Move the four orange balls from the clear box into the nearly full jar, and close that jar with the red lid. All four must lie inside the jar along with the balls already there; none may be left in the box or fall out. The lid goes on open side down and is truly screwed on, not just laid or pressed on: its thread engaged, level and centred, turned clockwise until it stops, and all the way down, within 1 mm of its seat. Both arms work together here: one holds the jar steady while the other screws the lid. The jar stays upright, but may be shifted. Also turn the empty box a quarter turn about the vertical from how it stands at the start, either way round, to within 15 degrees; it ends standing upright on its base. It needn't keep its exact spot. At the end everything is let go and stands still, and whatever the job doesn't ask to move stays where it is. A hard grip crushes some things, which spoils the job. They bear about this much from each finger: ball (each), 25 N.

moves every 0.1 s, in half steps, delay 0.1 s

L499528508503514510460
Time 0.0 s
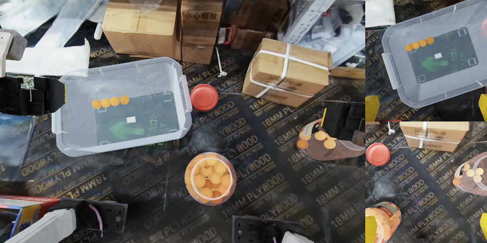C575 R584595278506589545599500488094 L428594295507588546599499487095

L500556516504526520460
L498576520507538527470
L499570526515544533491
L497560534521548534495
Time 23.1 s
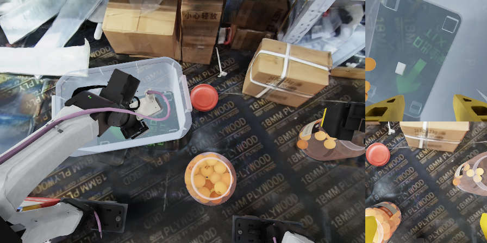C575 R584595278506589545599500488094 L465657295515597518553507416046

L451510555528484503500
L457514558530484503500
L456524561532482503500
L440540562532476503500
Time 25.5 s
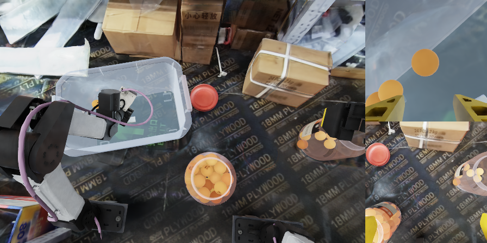C575 R584595278506589545599500488094 L438691322492580560582539459046

L497486508512492501500
L497486506510492501500
L499486506510494501500
L498490504510494501500
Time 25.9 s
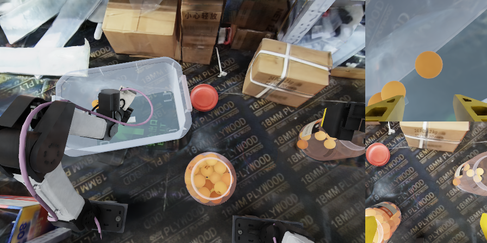C575 R584595278506589545599500488094 L438691323490578561583541462046

L500492504506496499500
L500494504
L500496502
L500496502
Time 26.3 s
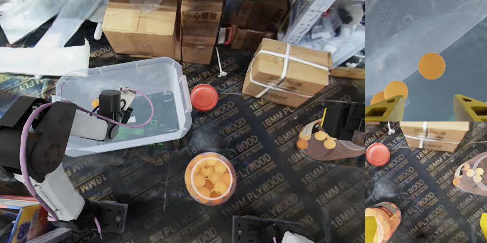C575 R584595278506589545599500488094 L438690323489576563584542465046

hold
hold
L502518516502502498500
L503534526501502494500
L503538530501502494500
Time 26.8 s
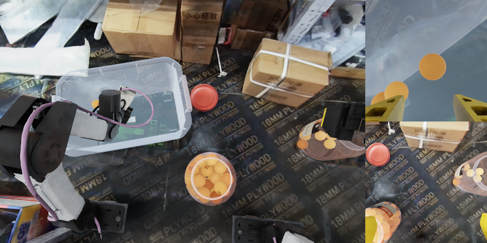C575 R584595278506589545599500488094 L438691323489576564584542465046

L503534532501502494500
L501524536503502494500
L499520534503502494500
L497520528503502494500
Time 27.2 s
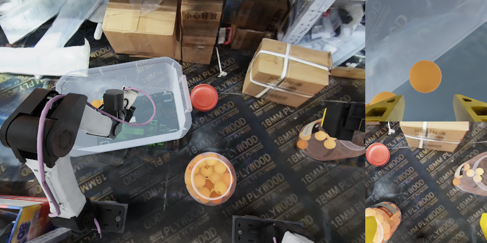C575 R584595278506589545599500488094 L439697327490577564584541464046

L496518522
L496518522
L496518522
L496516522
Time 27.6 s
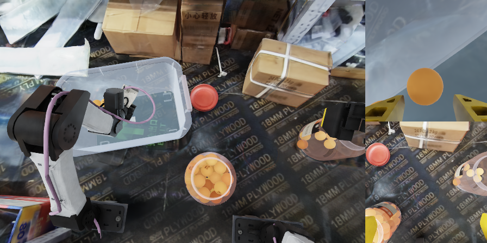C575 R584595278506589545599500488094 L438699329491576564585540465046

L496516522
L496514518
L495512515
L495508509
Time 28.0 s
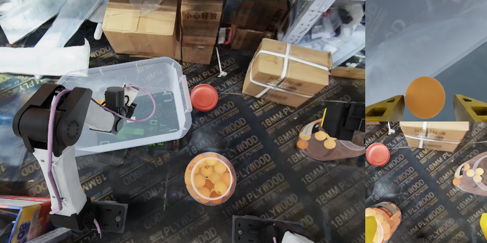C575 R584595278506589545599500488094 L438701331491576565585539465046

L495508507
L497506506
L497506506
L497506506
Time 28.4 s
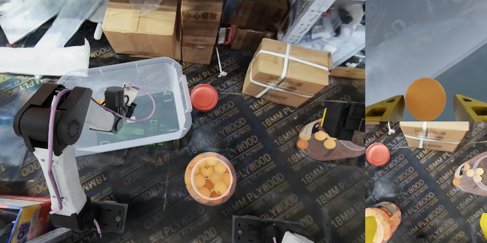C575 R584595278506589545599500488094 L438701332492576565585539465046

L498504504
hold
hold
hold
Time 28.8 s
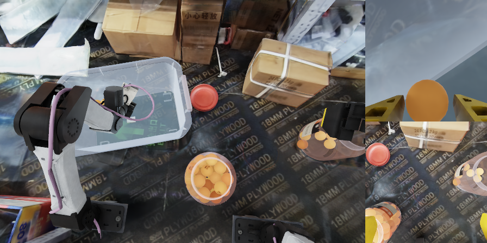C575 R584595278506589545599500488094 L438702332492576565585539465046

L500500500498500502495
L500502502498498502495
L500502500498498500494
L498504498498498500494
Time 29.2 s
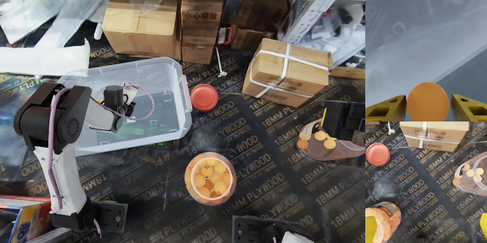C575 R584595278506589545599500488094 L438702333493575565585539464042

L499506492
L499506492
L500482478
L502460464
L503438451
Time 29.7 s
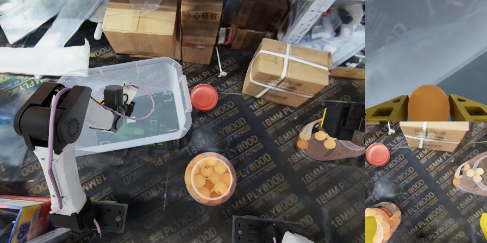C575 R584595278506589545599500488094 L438701332493576565585539464037

L506418457
L506430481
L507458491
L503486490
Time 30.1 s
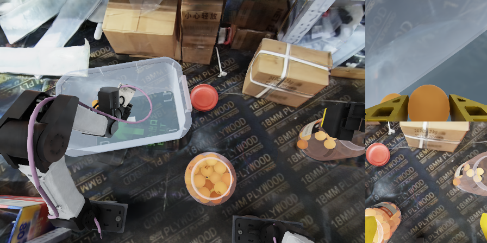C575 R584595278506589545599500488094 L438692328493576565585539464037

L503494488
L503492490
L503490492
L501488494
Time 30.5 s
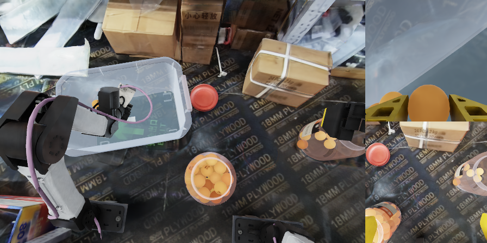C575 R584595278506589545599500488094 L438693326493577564585538464037

L500486500
L500488504
L500494504
hold
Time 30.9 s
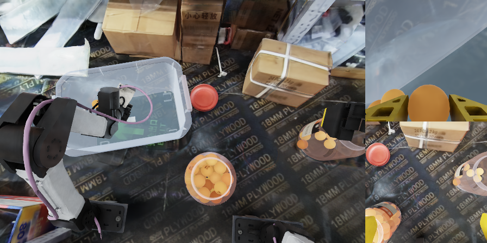C575 R584595278506589545599500488094 L438691326492576564585538465037

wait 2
L509462487494516501500
L516426474486532499500
L532396459482544500500
L547394445478552498500
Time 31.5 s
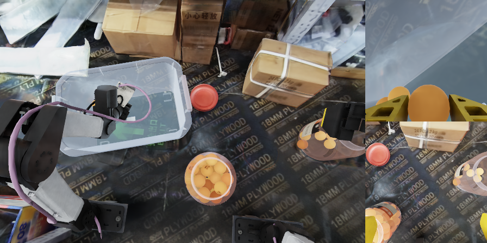C575 R584595278506589545599500488094 L440682325496577564583538459037

L558422418468554501500
L571440401460556502500
L586446393460556502500
L594442394464556499500
